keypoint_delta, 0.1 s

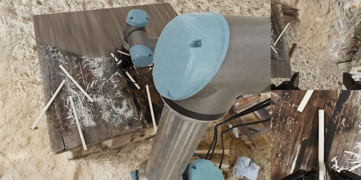R 98 744 543, 0 100 0, -80 1 -60, 13. L -437 323 148, -16 87 46, -93 2 -37, 87. Camera 763, 17 85 50, 98 -19 0

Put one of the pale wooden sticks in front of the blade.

R501499500507500504494500494
